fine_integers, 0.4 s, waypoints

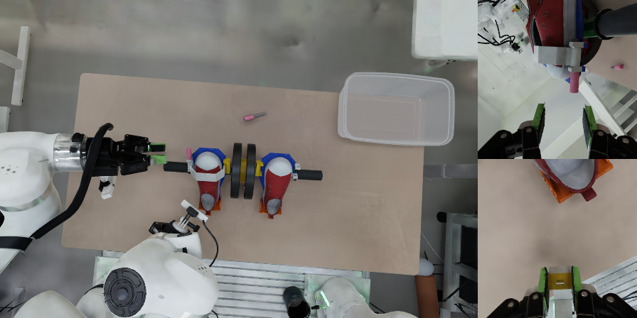R 257 164 117, 0 0 -100, -49 -87 0, 27. L 477 210 206, 11 -93 -34, 61 33 -72, 42. Camera 448 11 819, 5 0 -100, 8 -100 0
25700,16413,11686,-30397,7887,43,2653,47710,21032,20612,6529,21620,-14499,4210

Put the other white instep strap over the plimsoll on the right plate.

26722,15987,13303,-29723,6614,-566,15,47700,21028,20616,9806,19152,-12589,4208
